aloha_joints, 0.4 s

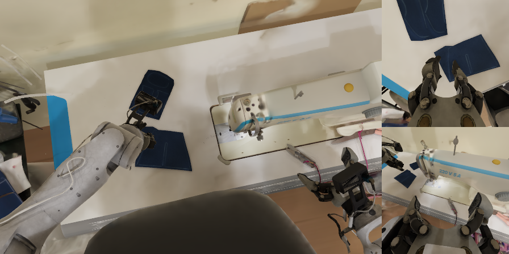R joints -144 -83 129 -132 -65 -39 1, 247 -344 211, 91 27 -30, 29 -96 3, 121. L joints 39 -64 -21 -86 41 14 -62, 436 70 47, 28 -19 -94, -64 -76 -4, 26. Camera 181 -13 1035, 25 -5 -97, -21 -98 0
[0.689, -1.110, -0.363, -1.507, 0.723, 0.236, -1.079, 0.21, -2.519, -1.457, 2.244, -2.295, -1.136, -0.676, 0.013, 1.00]

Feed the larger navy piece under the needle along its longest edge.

[0.613, -1.109, -0.307, -1.440, 0.809, -0.209, -1.001, 0.22, -2.519, -1.457, 2.244, -2.295, -1.136, -0.676, 0.013, 1.00]
